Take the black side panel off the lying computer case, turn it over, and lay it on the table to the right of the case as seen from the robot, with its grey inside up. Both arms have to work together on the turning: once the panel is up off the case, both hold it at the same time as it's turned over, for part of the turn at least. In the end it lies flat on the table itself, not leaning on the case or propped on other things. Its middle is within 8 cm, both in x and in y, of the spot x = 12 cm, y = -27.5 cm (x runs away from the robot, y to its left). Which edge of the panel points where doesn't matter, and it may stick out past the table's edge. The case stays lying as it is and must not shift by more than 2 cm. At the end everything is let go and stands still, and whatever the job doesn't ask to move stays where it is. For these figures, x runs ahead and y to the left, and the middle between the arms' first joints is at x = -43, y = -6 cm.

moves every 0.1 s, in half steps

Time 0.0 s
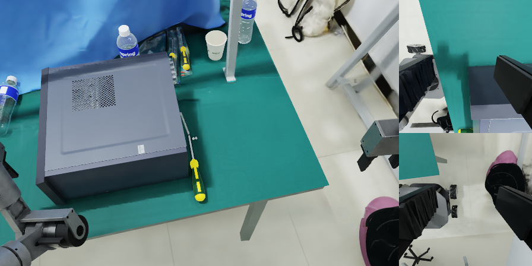C558 R612696348500600497600500509072e623675309 L387693330500600501486499599072e418673301

R488498505500500502500
R479496510500502506500 L500502496
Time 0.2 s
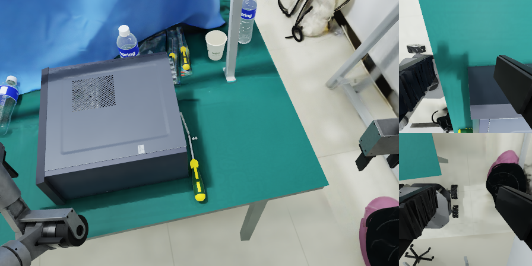C558 R610695349499600497600502509072e621675309 L387693331500600501486499599072e418673301

R446492522501502512500 L502504496
R421490532501502518500 L502502498
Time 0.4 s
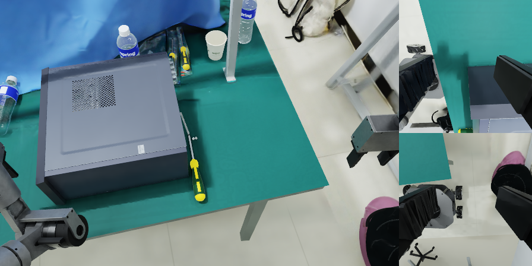C558 R603695351493600497599507509072e616675311 L387693331500600501486499599072e418673301

R401488538500502522500
R388486543500504524500
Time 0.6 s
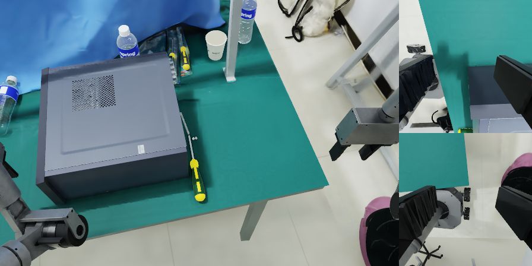C558 R592694355485599497599515508072e609674314 L387693331500600501486499599072e418673301

R384484543500504526500
R384486543500504526500e436482519
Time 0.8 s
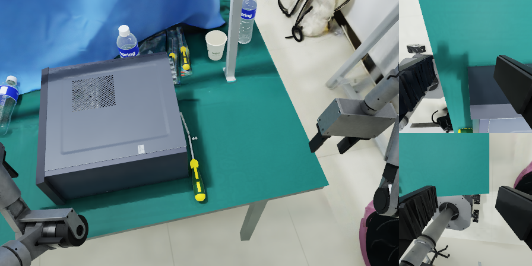C558 R579693360475597498597525506072e600672316 L387693331500600501486499599072e418673301

R384486543500502524500e441480515
R382484543500502524500
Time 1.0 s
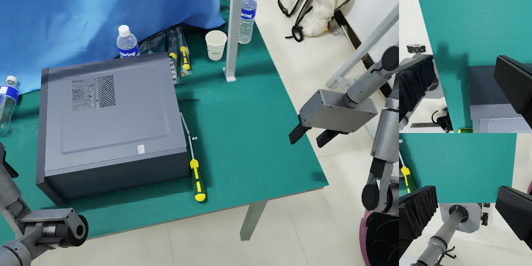C558 R566692365467594498594533505072e594670317 L387693331500600501486499599072e418673301

R386484543498504526500
R386486543498502526500
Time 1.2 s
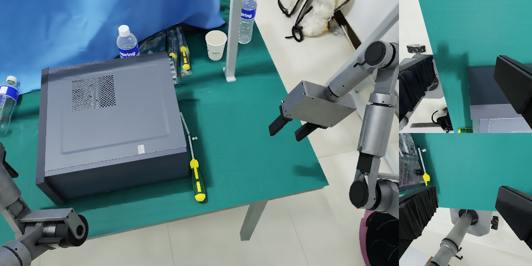C558 R553690370458591498591542503072e587667318 L387693331500600501486499599072e418673301

R386488543500502524500
R386486543500504524500
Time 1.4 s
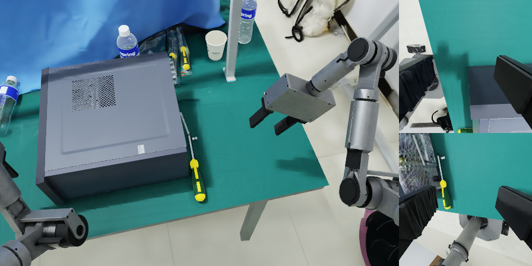C558 R540689375450586499586550502072e581665318 L387693331500600501486499599072e418673301

R385488537500504524500
R381490535500502524500e475480508
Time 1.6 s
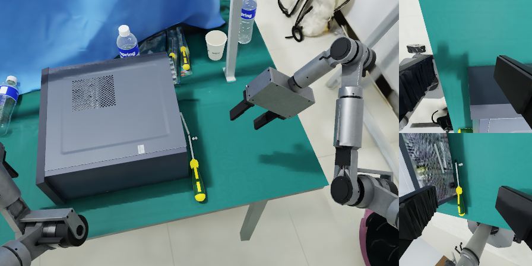C558 R526688379441581500581559501072e576663318 L387693331500600501486499599072e418673301

R384498525498502522500e483486507
R382504519498502520500
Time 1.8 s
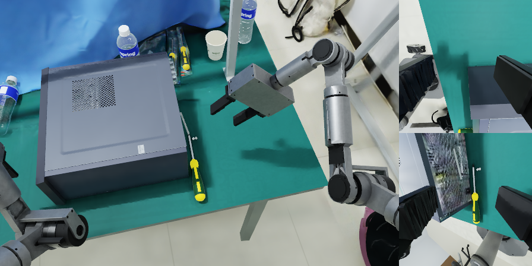C558 R513688381435576500576565500072e574661318 L387693331500600501486499599072e418673301

R389510507499500516500
R400510500499500512500
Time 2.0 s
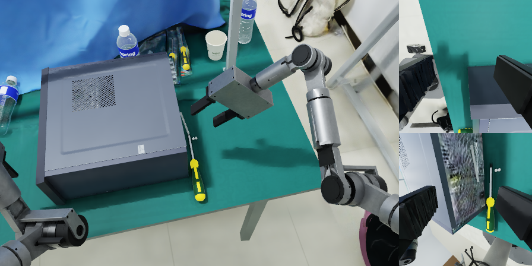C558 R501690382431572500572569500072e570660317 L387693331500600501486499599072e418673301

R418510500499502510500e492494499
R438508497499500508500e504500504
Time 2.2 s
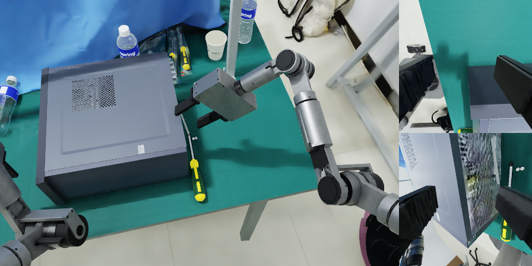C558 R491690381427569500569573499072e569659317 L387693331500600501486499599072e418673301

R466508503
R480504502500500502500
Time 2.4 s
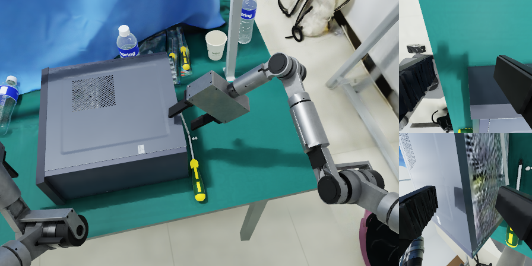C558 R488691381427568500568573499072e569659317 L387693331500600501486499599072e418673301

R494500504
R502500504
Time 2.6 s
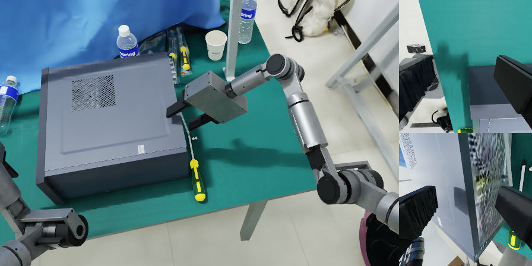C558 R487692381427568500568573499072e568658317 L387693331500600501486499599072e418673301

R504500504
R506498504
R506498504
R506498504
R504500504
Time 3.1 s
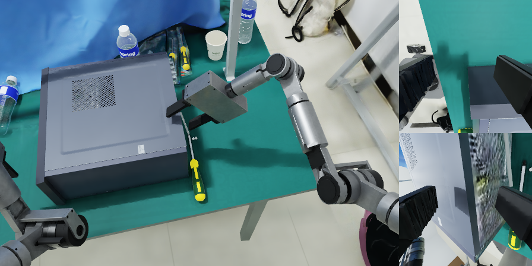C558 R487691381427568500568573499072e568658317 L387693331500600501486499599072e418673301

hold
hold
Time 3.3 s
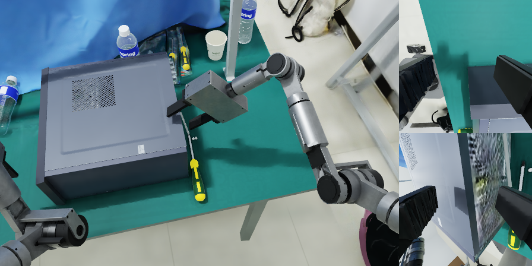C558 R487691381427568500568573499072e568658317 L387693331500600501486499599072e418673301

hold
R494510496
R491522489
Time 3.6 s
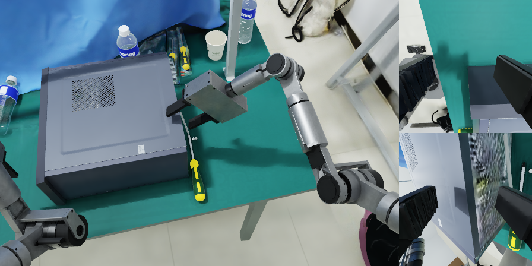C558 R487692381427568501568573499072e568659317 L387693331500600501486499599072e418673301

R489528487502502500500
R487530487e513522489
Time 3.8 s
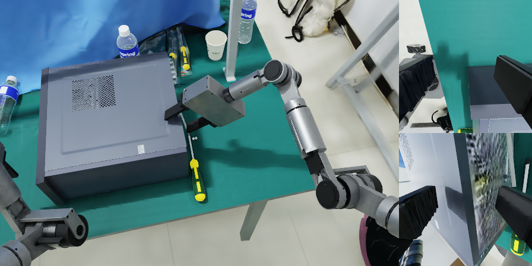C558 R485695380426567502567574499072e569660315 L387693331500600501486499599072e418673301

R491526489e520518498
R500524496
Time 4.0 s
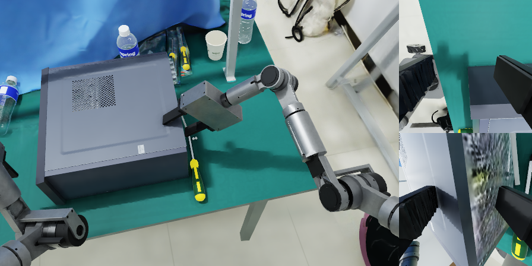C558 R484697379426567502567574499072e570662315 L387693331500600501486499599072e418673301

R500516498
R500508498
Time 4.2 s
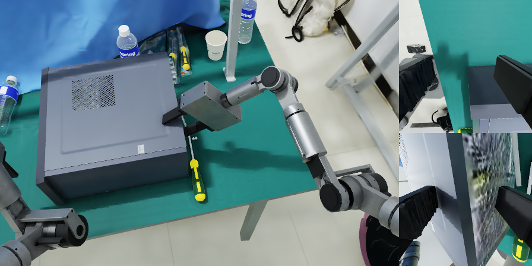C558 R484697379425567502567575500072e570662315 L387693331500600501486499599072e418673301

R502506500
R502504500e512504505
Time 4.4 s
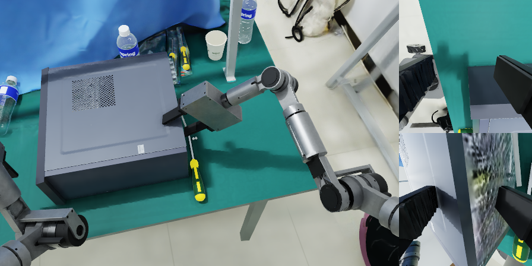C558 R484697379425566502566575500072e571662315 L387693331500600501486499599072e418673301

R500504498e512504505
R502506500
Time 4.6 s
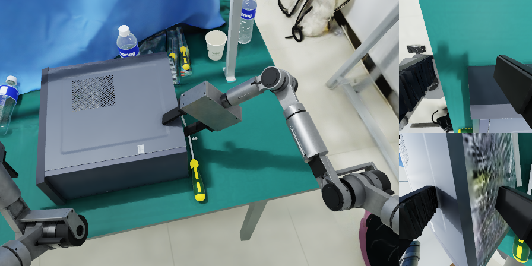C558 R484697379425566502566575499072e572663316 L387693331500600501486499599072e418673301

R502504500
R502504500
R500504500
R500504498
R506506500
R510508501
